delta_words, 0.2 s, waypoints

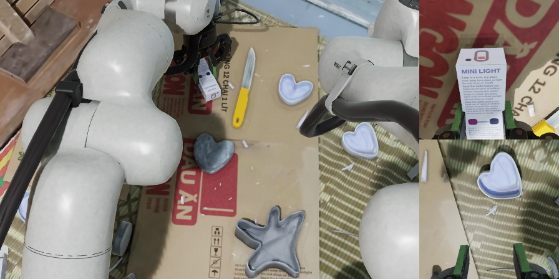R 304 1020 605, 0 100 0, 97 0 -24, 46. L -12 1158 794, 7 98 -17, 92 0 40, 37. Camera 1202, 0 88 48, 100 0 0

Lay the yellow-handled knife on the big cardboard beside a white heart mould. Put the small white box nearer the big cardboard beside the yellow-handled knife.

R down 1 tipaway 0 close 1 L right 1 down 11 away 1 tipaway 0 close 1
